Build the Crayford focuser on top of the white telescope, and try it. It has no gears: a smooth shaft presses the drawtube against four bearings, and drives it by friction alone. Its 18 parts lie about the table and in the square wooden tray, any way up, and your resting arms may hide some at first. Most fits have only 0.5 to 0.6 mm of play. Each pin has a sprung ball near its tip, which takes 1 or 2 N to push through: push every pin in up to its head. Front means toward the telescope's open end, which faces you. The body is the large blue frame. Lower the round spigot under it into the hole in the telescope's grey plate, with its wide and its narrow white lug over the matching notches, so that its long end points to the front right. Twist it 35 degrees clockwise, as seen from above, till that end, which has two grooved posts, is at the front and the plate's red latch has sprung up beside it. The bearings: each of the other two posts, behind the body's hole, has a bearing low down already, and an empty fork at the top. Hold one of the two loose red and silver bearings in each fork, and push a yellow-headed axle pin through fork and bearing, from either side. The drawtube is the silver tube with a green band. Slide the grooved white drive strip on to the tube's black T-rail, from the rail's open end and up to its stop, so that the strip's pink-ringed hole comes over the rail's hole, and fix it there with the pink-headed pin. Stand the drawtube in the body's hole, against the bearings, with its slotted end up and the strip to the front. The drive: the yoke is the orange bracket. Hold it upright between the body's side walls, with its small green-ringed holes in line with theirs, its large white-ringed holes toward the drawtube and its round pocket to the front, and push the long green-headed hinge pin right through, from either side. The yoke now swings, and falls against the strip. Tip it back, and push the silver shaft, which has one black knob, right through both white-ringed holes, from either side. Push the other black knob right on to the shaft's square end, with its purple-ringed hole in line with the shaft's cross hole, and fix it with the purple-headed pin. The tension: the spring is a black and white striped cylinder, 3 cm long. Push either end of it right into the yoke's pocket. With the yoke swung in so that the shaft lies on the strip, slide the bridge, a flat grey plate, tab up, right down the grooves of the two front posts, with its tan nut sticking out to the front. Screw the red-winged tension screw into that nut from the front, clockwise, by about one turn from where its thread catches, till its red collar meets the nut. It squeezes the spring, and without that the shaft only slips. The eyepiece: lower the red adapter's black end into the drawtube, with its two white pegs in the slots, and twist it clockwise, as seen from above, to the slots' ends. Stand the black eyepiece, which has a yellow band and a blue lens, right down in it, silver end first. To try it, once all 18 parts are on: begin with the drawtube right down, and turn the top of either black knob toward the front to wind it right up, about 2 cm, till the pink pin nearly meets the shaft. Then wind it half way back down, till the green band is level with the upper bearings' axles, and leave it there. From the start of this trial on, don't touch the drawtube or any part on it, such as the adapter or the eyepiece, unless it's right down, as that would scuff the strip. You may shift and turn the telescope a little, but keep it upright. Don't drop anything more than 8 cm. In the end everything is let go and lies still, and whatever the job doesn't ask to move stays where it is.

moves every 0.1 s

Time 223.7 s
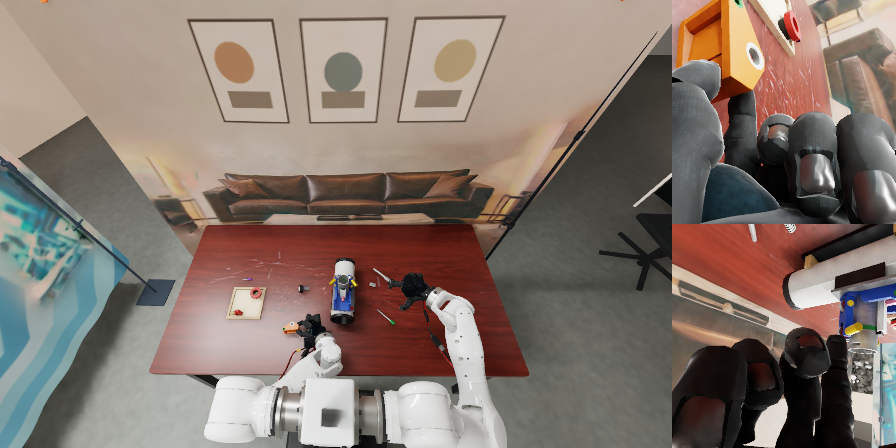C550 R554762372459590488530501405073e593749266 L449815360414550503503499600014e425769276

hold
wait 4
L500500500500500500516
L500500500500500500516
L500500500500500500509
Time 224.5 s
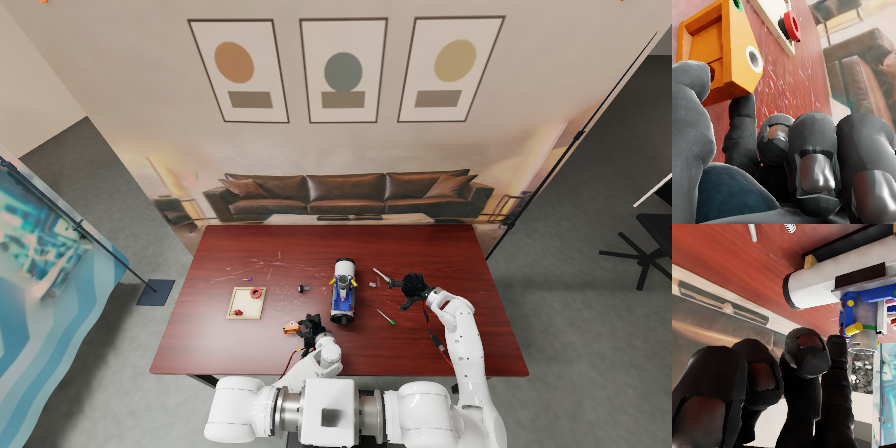C550 R554762372459590488530501405073e593749266 L449815360413550503503499600023e425769276

hold
hold
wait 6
L498500500501501500500
L495500500502502500500
